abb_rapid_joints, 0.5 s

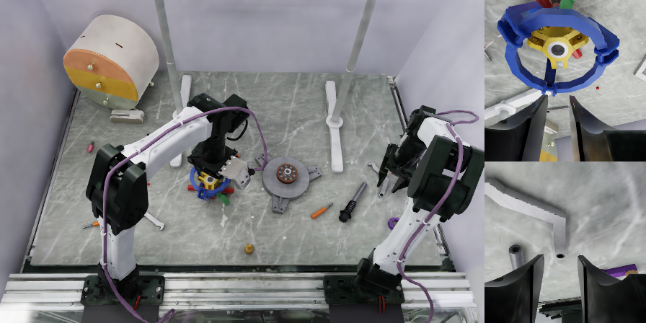R joints -23 113 78 -57 0 4, 294 -426 34, -2 1 -100, -45 -89 0, 39. L joints -39 109 97 -78 -1 85, 297 112 132, -1 1 -100, -83 56 1, 26. Camera -175 42 954, 51 -4 -86, -1 -100 4
T_ROB_R: MoveAbsJ [-23.3,112.8,78.3,-56.6,-0.3,3.8], vmax, fine, tool0;
T_ROB_R: g_MoveTo 38.5;
T_ROB_L: MoveAbsJ [-39.2,109.2,96.7,-78.3,-1.0,84.8], vmax, fine, tool0;
T_ROB_L: g_MoveTo 25.8;

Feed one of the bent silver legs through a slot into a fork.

T_ROB_R: MoveAbsJ [-23.2,114.2,74.4,-50.9,-0.4,3.7], vmax, fine, tool0;
T_ROB_L: g_MoveTo 26.2;
